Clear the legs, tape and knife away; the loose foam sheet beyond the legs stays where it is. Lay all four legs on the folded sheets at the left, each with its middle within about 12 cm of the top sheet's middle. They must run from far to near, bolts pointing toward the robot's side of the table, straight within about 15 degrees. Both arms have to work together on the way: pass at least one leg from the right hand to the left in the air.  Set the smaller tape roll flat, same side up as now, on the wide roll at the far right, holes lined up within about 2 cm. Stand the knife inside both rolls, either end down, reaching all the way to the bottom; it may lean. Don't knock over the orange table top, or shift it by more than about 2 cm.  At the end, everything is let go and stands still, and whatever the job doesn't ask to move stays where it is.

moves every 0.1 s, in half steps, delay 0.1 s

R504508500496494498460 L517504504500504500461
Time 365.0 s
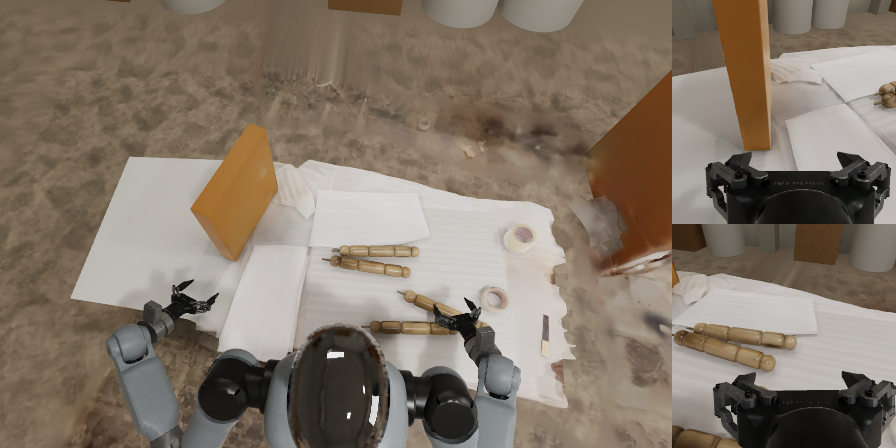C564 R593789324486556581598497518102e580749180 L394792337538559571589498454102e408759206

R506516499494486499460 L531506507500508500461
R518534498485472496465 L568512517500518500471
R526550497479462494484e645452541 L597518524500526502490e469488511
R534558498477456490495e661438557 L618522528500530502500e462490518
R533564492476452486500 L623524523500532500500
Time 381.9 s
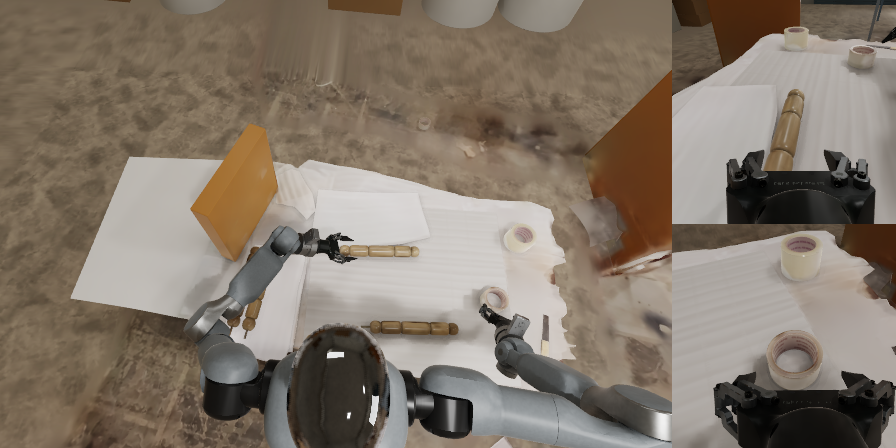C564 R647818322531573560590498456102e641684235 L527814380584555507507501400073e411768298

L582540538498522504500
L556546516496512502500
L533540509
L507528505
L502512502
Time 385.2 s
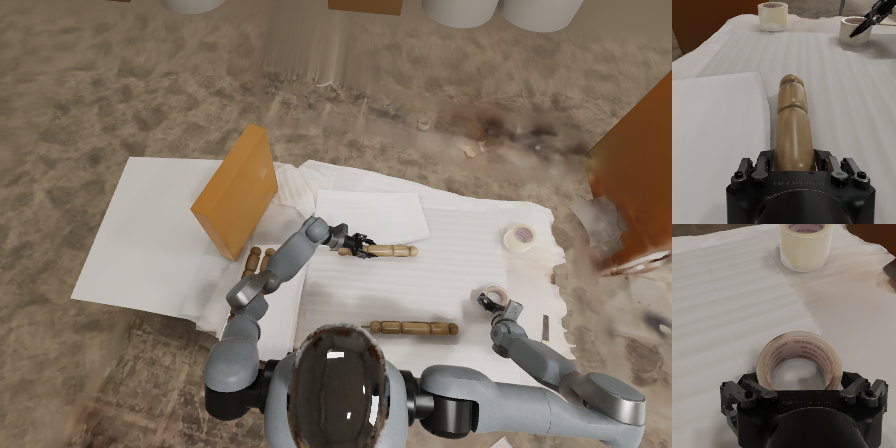C564 R655835338531574560590499456093e644707241 L544833385581559498499498400049e431766312

R546438578502506500490 L476408482504486496490
R560442594502508500490 L451430471504476498490
R569446605504510498490 L416464447502466498490
R567448605502510498490 L408472443502460496490
R563450600502510500490 L401476438502460496490
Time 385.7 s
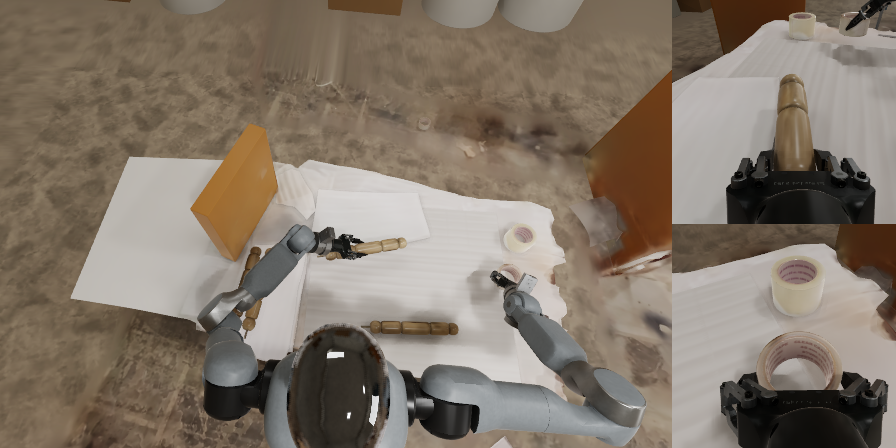C564 R667822359534575557587498450093e643710244 L526822379578559520525499403049e411769294

R563450598504508500490 L401474440504460496490
R548466569502506500490 L400472444504458498490
R533476547e492534521 L397478442502458498490
R516488520e495522507 L400478444504458496490
R507498505 L396480447504456498490
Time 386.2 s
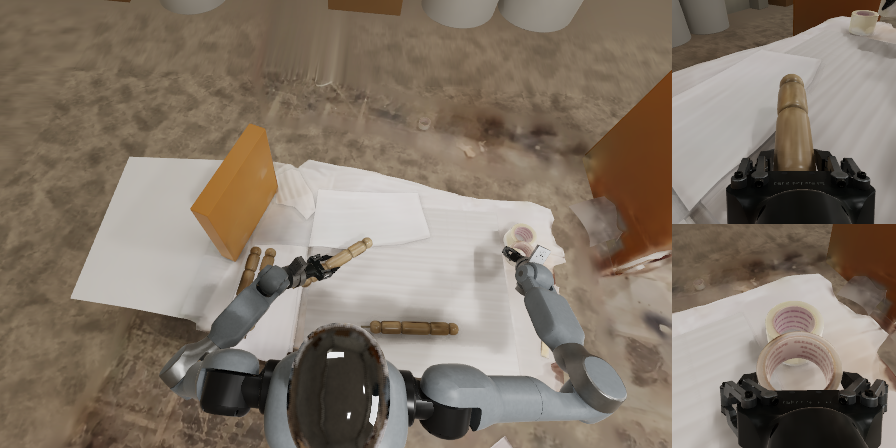C564 R677814375536574557585499447093e642719251 L497820365565558549560500420049e395768257

R502504496 L394480447502456498490
L394480447502456498490
L392480451502456498490
L392484449502456498490e507442377
L388484452502456498490e516438384
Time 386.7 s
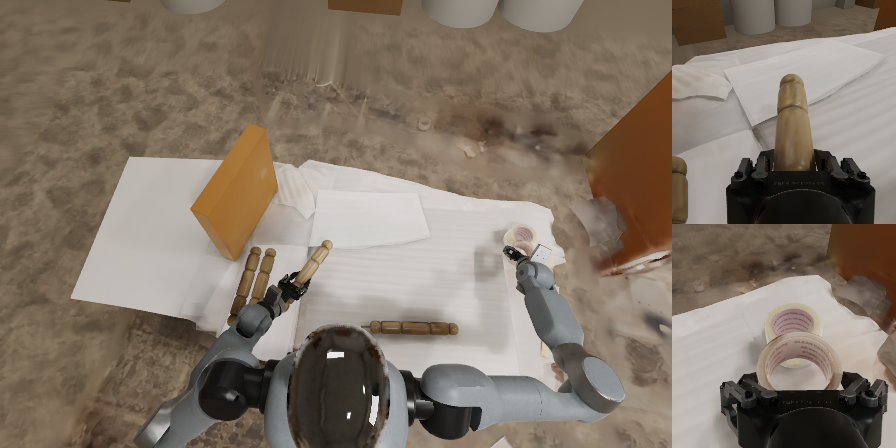C564 R677815375536574557585499447093e642720251 L468818352540558571587501451049e393758223

L388486450502456500490
L401506458502462500490
L414524469502470500490
L440554482500482500490
L463576492500490500490
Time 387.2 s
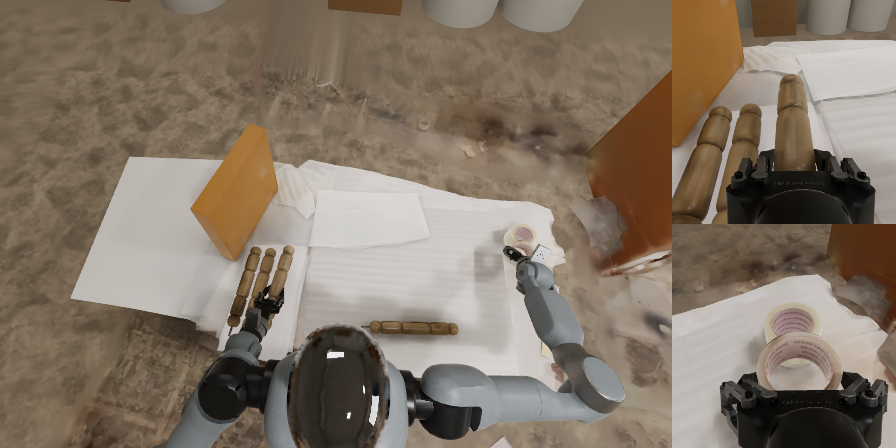C564 R677815375536574557585499447093e642720251 L445822343518557580597500478049e399749204

L484568500
L494552501
L498526502
L498510502
L500500504
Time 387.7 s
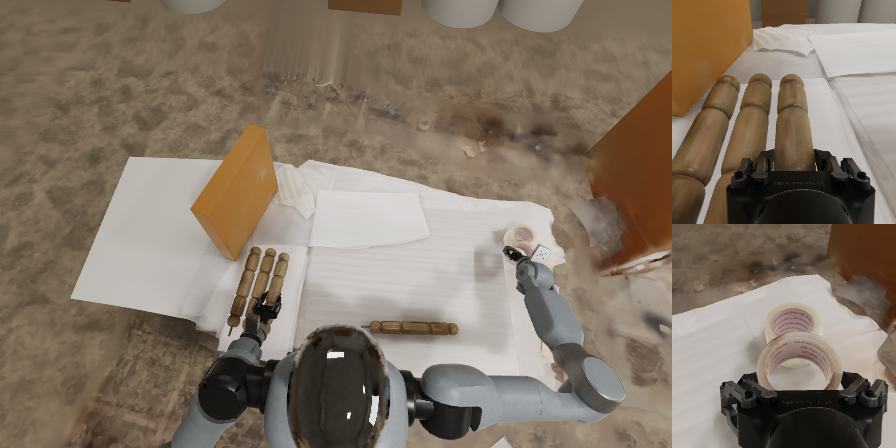C564 R677815375536574557585499447093e642720251 L443834342517558580598500479049e401752204

L503496506
L502494504
L500494504
L500496504
L500496504
L500496502
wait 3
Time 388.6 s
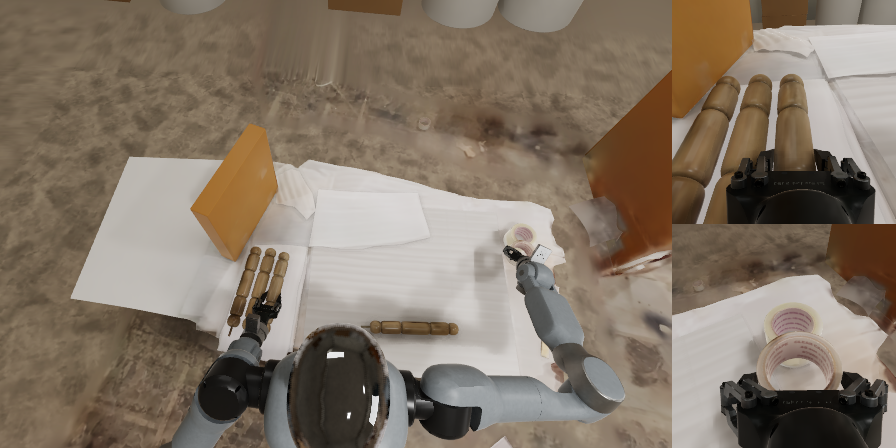C564 R677815375536574557585499447093e642720251 L443834343517557580598500479049e401752204

hold
R510500515 L500500500500500500514
R517500530 L500500500500500500510
R537500568 L500490500500500500508
R554500595 L500486496
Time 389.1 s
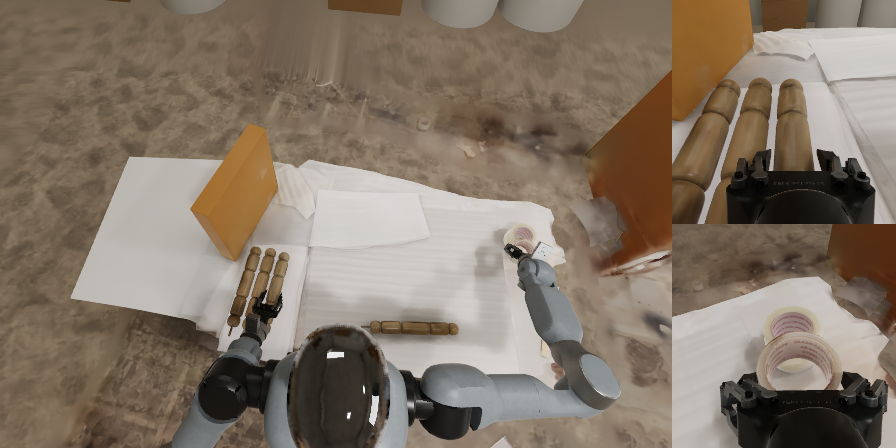C564 R681815380536574556585498448093e640724258 L443832343517556581598500479058e401751204

R561504600 L504454496
R560508592502506500490 L507432493498504500500
R542520558 L539428488500514500516
R521526532 L566444481500522500516
R515524506 L601474469498534500512
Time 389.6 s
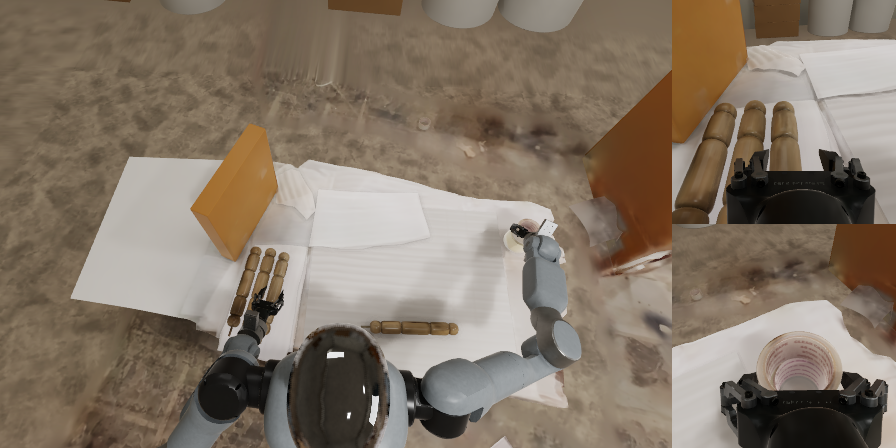C564 R691819399537574556585498447093e633733276 L450818342523556579596501472071e397747204

R504514504 L619494463498540500500
R500504504502500500514 L627504460498542500500e481516534
R498500504502500500510 L627502462498542500500e488526539
R496494498500500500509 L625502463498542500500
R491490493 L625502463500542500500
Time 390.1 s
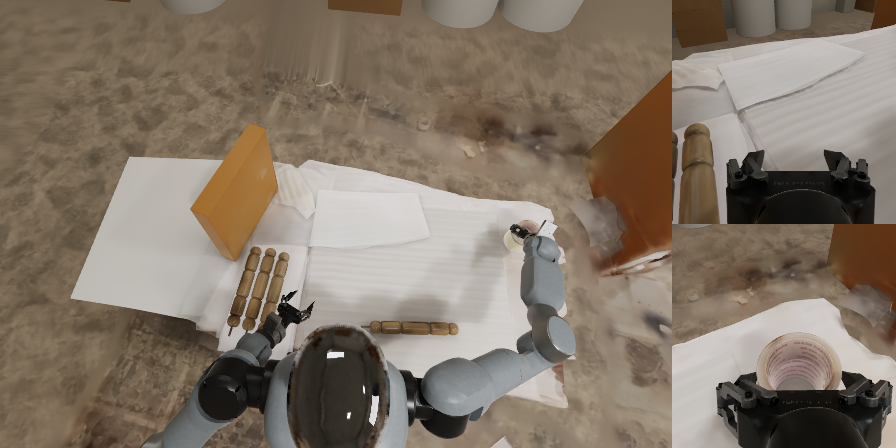C564 R692820399537573557584499446101e633733277 L481816333550557565579501439073e392751213

R484470478e526470459 L625504463498542500500
R474456465e534460440 L623506461498542500500
R474448440498496500460 L621504465500542500500
R466450425496494502460 L621508461498542500500
R481476397490492503460 L621506465498540502500
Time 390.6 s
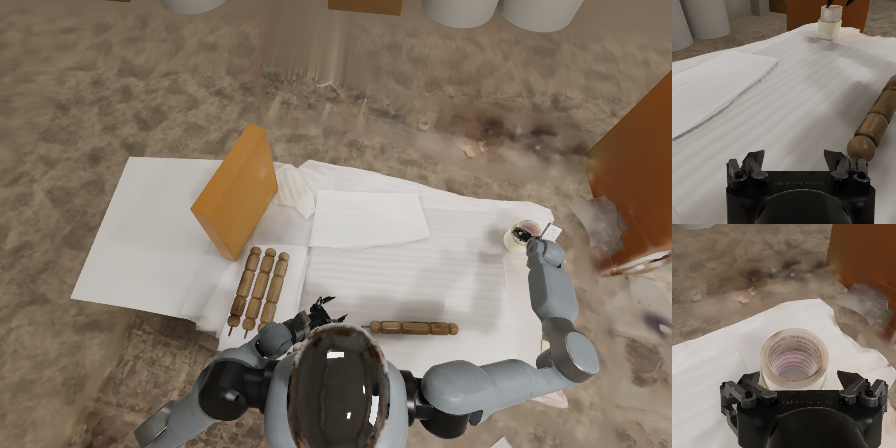C564 R688809387536574556584499446074e639724263 L514816324571556542550500414073e393763233

R490498382487490507473 L623506463498540502500e551566587
R498518367483490508485 L623506463498542500500
R504522363483488508493 L621508463498542500500
R504524363483488508500 L619510467500540502500
R507524360483490508500 L621510465498540502500
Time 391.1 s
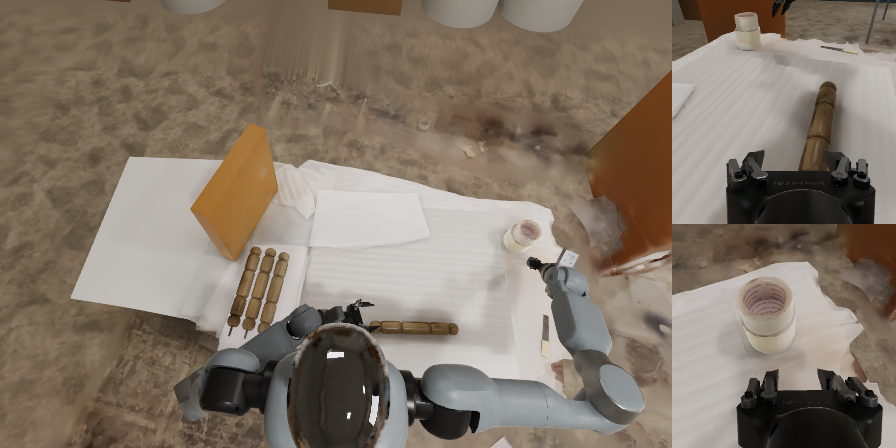C564 R687811356526583549589499455047e643707244 L546815314582556513515500401073e407777255

R506524363483490508500 L610526472498534502500
R508524362483492506500 L597540482500526502500e589526559
R510522362482492504500 L563548487498512504500e565518523
R507522360481490506500 L539542492
R507524360481490506500 L514530499
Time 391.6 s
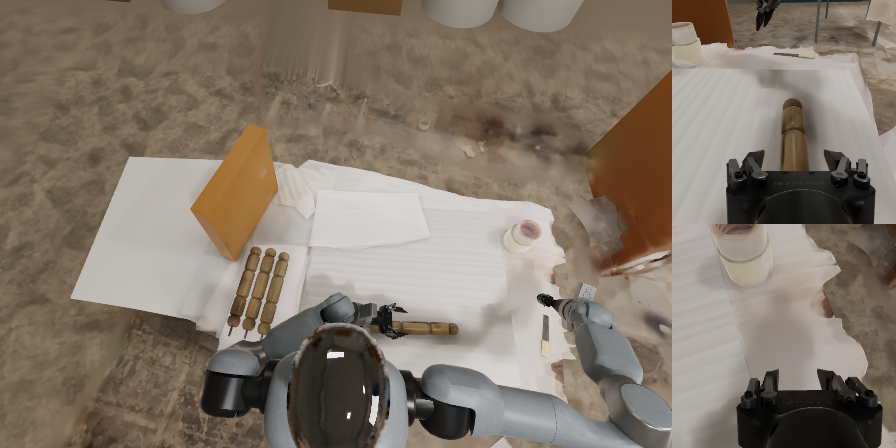C564 R688816323516591539593499464047e642691235 L567820310583556497497500400073e424783270

R510522362483490506500e490440505 L504516500
R510522364483490506500e491444513 L498508502
R514520364480492502500 L498506500
R512516400486496501500 L498506500
R507510433490496501500 L498506500
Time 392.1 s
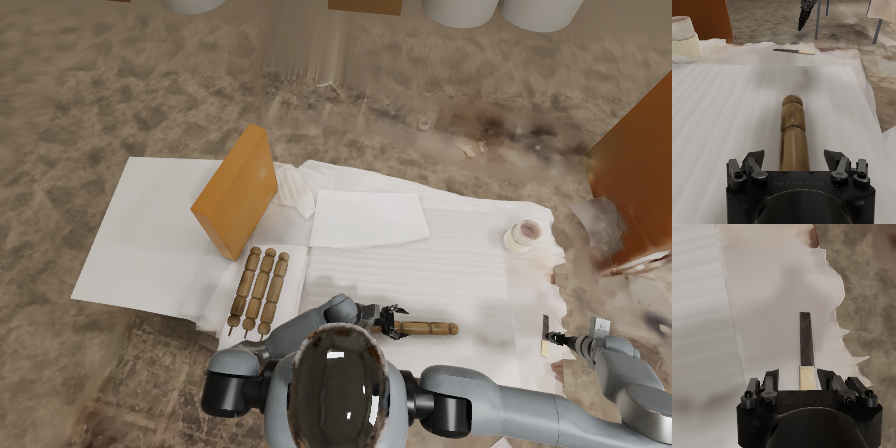C564 R690820293509596527596499471047e641680235 L568822309582557497497500400073e425784271

R505506469 L498506500e495496511
R505502487 Le495496511
L496504500
hold
hold
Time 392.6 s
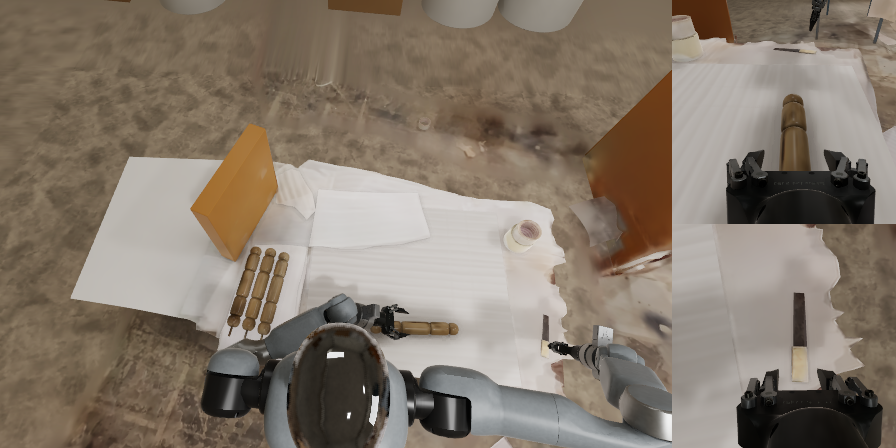C564 R691820289509596525596498473047e640679235 L568822310582557497497500400073e425784271

hold
hold
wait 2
R502516498 L506510499500502500500
R504530498 L512520497
R503562494 L521540494500502498500
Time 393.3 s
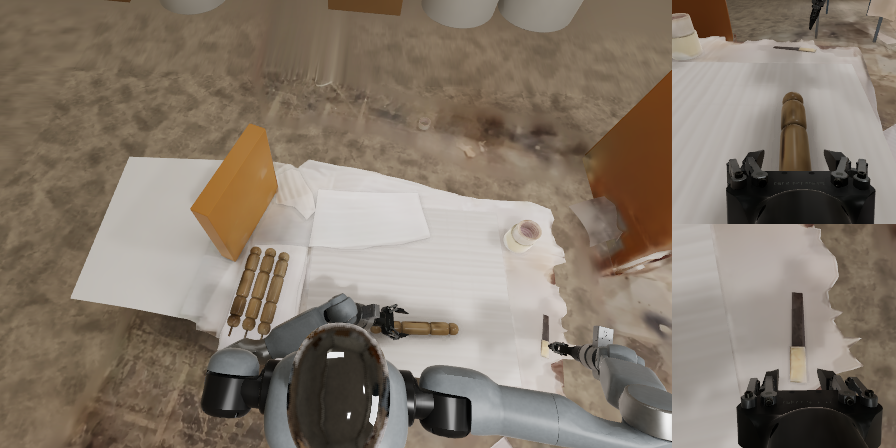C564 R691823289509596526596498473047e641682236 L568824310582557497496499400073e426784272

R507584493500498500500 L529554493500504498500
R505582491 L523562493
R503568494 L520556496
R504542498 L512534499
R502528498 L506520497
